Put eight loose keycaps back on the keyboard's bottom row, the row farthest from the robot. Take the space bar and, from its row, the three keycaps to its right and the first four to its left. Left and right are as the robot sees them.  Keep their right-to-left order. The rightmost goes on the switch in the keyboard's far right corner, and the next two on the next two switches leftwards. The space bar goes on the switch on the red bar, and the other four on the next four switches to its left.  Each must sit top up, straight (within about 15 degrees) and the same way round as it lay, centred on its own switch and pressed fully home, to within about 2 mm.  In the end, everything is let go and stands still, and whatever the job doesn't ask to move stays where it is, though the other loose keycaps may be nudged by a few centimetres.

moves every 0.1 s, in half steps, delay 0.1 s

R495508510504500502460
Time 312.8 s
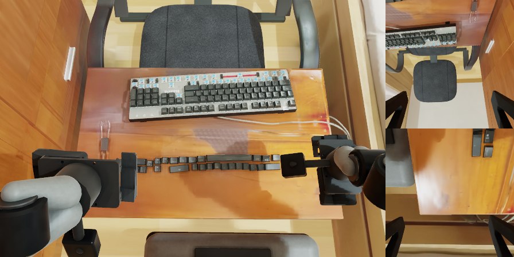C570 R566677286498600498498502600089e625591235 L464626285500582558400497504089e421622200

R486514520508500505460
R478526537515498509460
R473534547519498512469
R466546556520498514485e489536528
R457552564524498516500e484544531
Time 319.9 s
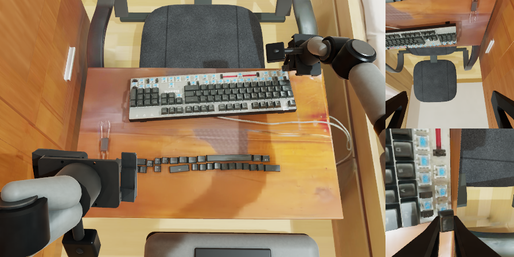C570 R561700366474595518493479598015e585620272 L464626285500582558400497504089e421622200

R497504502
R501508502
R499510498
R496512498
R499510498
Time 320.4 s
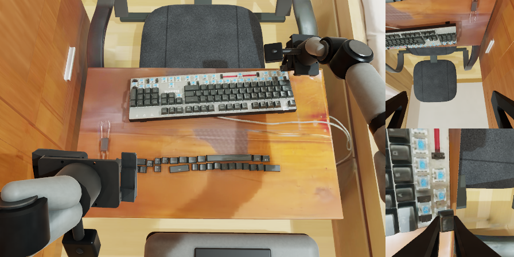C570 R560701366474595518493479598015e583620273 L464626285500582558400497504089e421622200

R498510497
R496506498
hold
hold
hold
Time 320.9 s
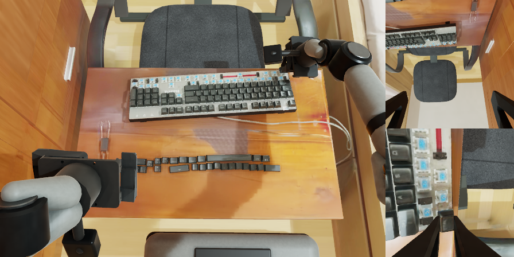C570 R560702366474595518493479598015e582621273 L464626285500582558400497504089e421622200

hold
R502504499
R501508497
R501514494
R500518493
R502520492
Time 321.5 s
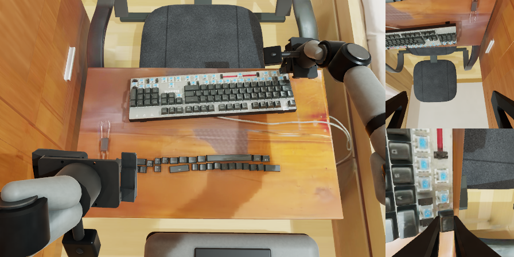C570 R560703366474595519493479597015e582621273 L464626285500582558400497504089e421622200

R500526488
R501520490
R501516490
R501516490
R502514492
R500514493
R501516490
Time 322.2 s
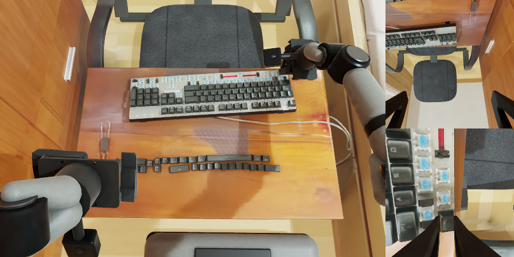C570 R560705366474595519492478597015e582622273 L464626285500582558400497504089e421622200

R501516490
R499514491
R501506497497500499514
R499498503497500499509
R499488503497500499505
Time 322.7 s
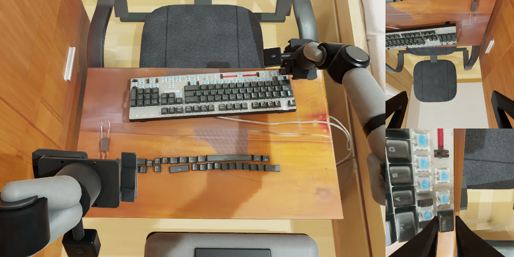C570 R560705366474595519493478597021e581622273 L464626285500582558400497504089e421622200

R495474503
R497452499
R505434497
R500440462504504500500
R494458426506506499500
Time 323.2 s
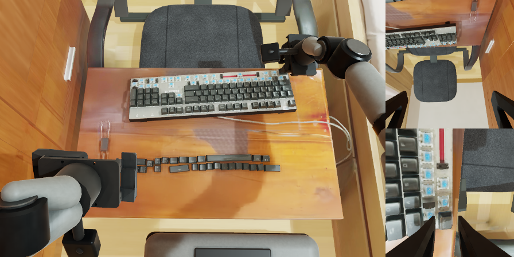C570 R557697365474595519492478597024e587618271 L464626285500582558400497504089e421622200

R496484397504506500500
R503494395503508498500
R501496394506506499500
R488494392504504500500
R485496392503506501500
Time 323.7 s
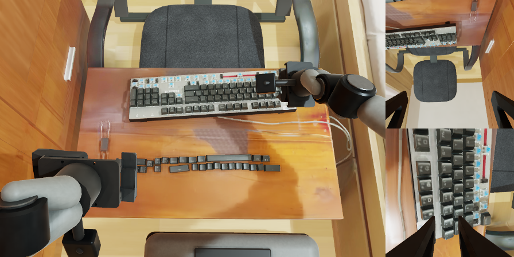C570 R551691341474593526494472596024e609612258 L464626285500582558400497504089e421622200

R486496393504506500500
R485516394504506500500
R484536397503506501500
R489556417
R491560435
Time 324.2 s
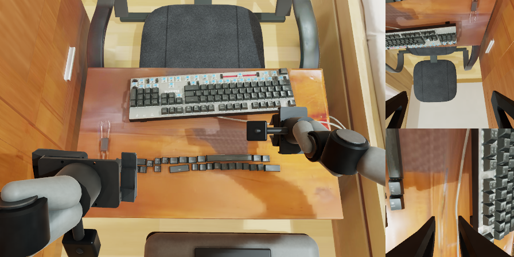C570 R546695316475591532498466594024e617611249 L464626285500582558400497504089e421622200

R495546461
R498534473
R497524480
R498520482
R502516485
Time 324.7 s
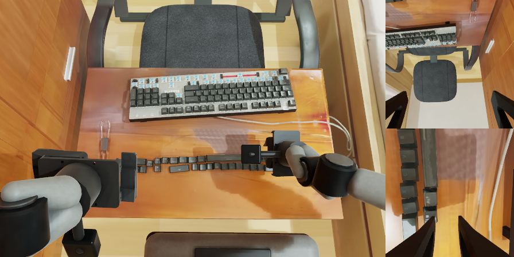C570 R544703308474591531499467594024e617616247 L464626285500582558400497504089e421622200

R503512489
R504508491
R504504495
R505504497
R505504497
R505502497
R505502497
R505502497
R505502497
R505504497
R502502496
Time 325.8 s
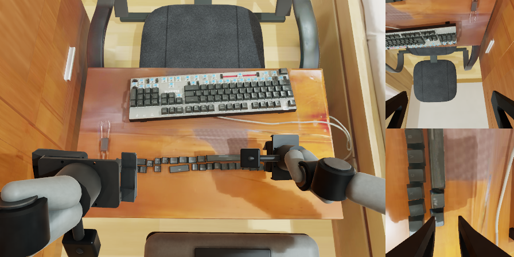C570 R544705307474591531499467594024e617617246 L464626285500582558400497504089e421622200

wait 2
R502506496
R504510495
R504514495
R505514497
R501514497
R497512499
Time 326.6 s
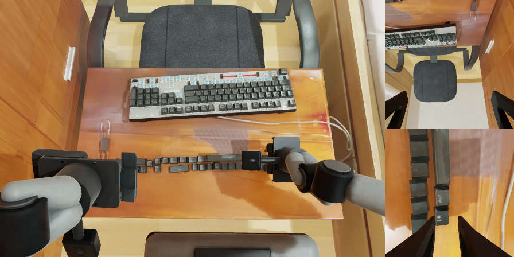C570 R545707306475592531499467595024e617618246 L464626285500582558400497504089e421622200

R497512499
R494510499
R496510500
R496510500
R496506500
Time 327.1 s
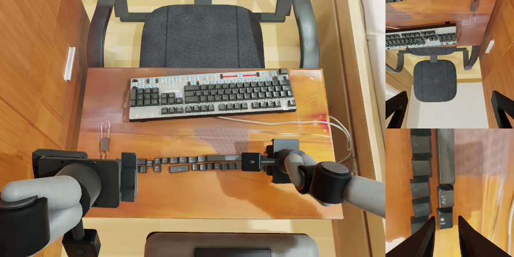C570 R546710306476592531499468595024e616619246 L464626285500582558400497504089e421622200

R496502500
R496502500
R496502500
R496502500
R496502500
R496502500
R497502499
R496502500500498500485
R496502500500498500485
R497502499500498500493
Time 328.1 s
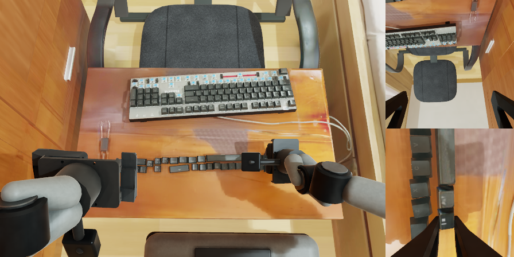C570 R545710306476592531499467595015e616620246 L464626285500582558400497504089e421622200

R499502498500498500495
R502494499500498500495
R504486500500500500495
R504464507498500501504
R507446515
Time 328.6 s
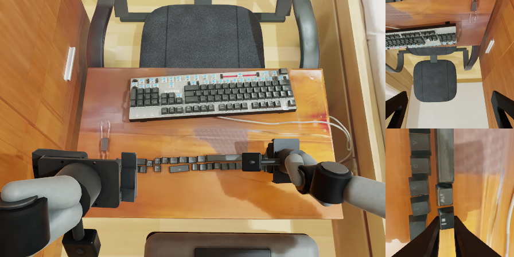C570 R546709306476592532498467594015e616618246 L464626285500582558400497504089e421622200

R509430534494498501500
R512420551493498500500
R512426577493496500500
R509444588491496501500
R512476600491498501500
